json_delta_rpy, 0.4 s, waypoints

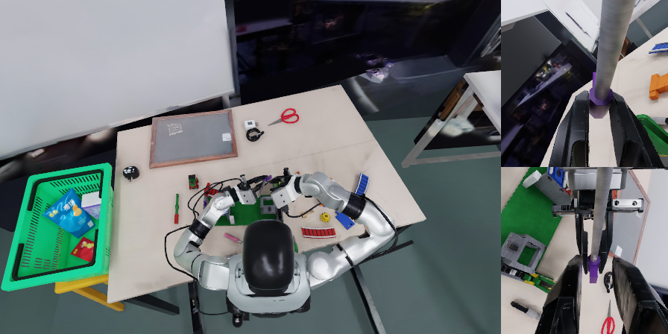R 270 -19 267, 34 68 -65, 61 37 70, 24. L 321 -2 212, 46 -89 6, -62 -37 -69, 14. Camera -153 31 1095, 51 2 -86, -1 -100 -2

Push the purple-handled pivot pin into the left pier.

{"right": {"position": {"x": 1.2, "y": -0.2, "z": 1.0}, "rotation": {"roll": 0.1, "pitch": -0.1, "yaw": -0.1}, "grip": 0.29}, "left": {"position": {"x": -0.8, "y": -1.5, "z": 4.3}, "rotation": {"roll": -0.4, "pitch": -0.6, "yaw": -0.1}, "grip": 0.00}}
